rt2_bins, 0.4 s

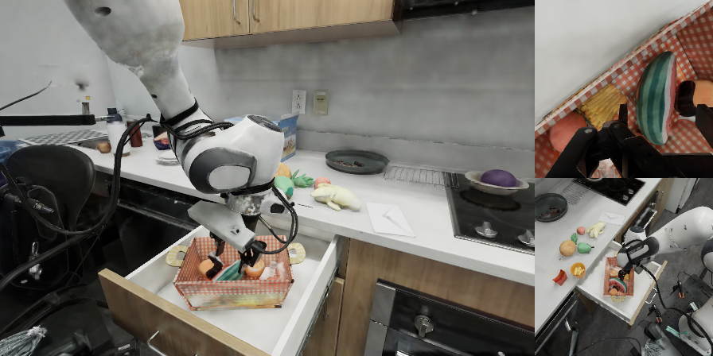R 452 94 151, -10 27 -96, -22 93 28, 66. Camera 169 -334 556, 64 67 -36, 72 -69 -1

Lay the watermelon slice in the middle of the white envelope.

0 128 130 120 132 126 134 67
